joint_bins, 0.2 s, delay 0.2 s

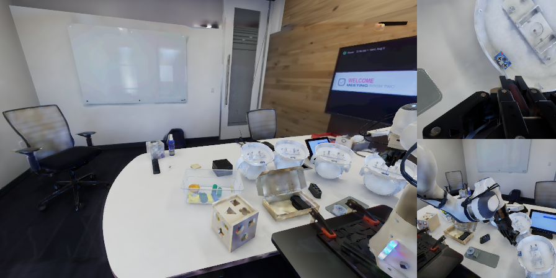R joints -120 45 61 -123 -90 145 -157, 321 -536 250, 14 -38 -91, -39 -87 30, 14. Camera -150 634 655, 89 -29 -35, -29 -96 3

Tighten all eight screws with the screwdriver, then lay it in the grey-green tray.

128 127 129 128 129 128 128 0
